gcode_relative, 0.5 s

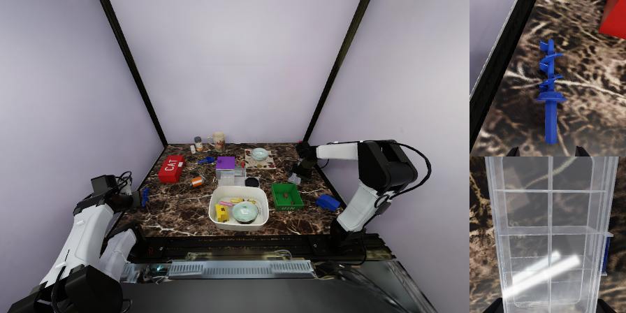R 335 -350 37, 19 3 -98, -41 -91 -11, 66. L 173 479 81, 55 20 -81, 33 -94 -1, 42. Camera -170 14 643, 76 -1 -65, -1 -100 0

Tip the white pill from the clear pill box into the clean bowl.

T1 G91 G1 X0.0 Y-0.1 Z0.7 A-0.1 B0.1 C0.0 S60.9
T2 G91 G1 X0.0 Y0.0 Z0.0 A0.0 B0.0 C0.0 S41.6
